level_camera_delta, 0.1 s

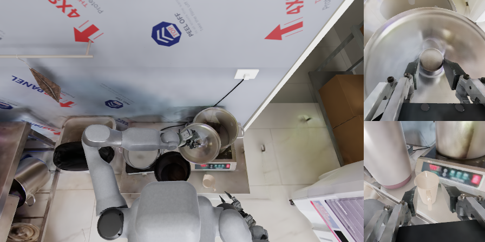R 293 1372 103, -51 44 74, 82 0 57, 44. L 128 1186 405, 59 77 25, 38 0 -93, 39. Camera 1594, 2 91 42, 100 -2 0

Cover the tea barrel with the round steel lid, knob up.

R500500500500500500501 L461502460500503501461
